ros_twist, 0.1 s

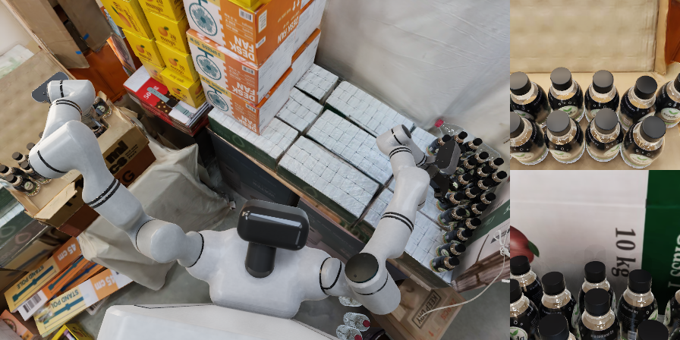R 356 -577 84, -21 -79 -57, -96 26 0, 50. L 336 604 202, 24 36 -90, 87 -50 3, 25. Camera -85 -4 1073, 38 7 -92, 19 -98 0

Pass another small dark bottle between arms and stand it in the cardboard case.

right_twist: {linear: {x: -0.001, y: -0.018, z: -0.007}, angular: {x: 0.00, y: 0.00, z: 0.00}}
right_gripper: {position: 0.049}
left_twist: {linear: {x: -0.002, y: -0.006, z: -0.042}, angular: {x: 0.00, y: 0.00, z: 0.00}}
left_gripper: {position: 0.000}
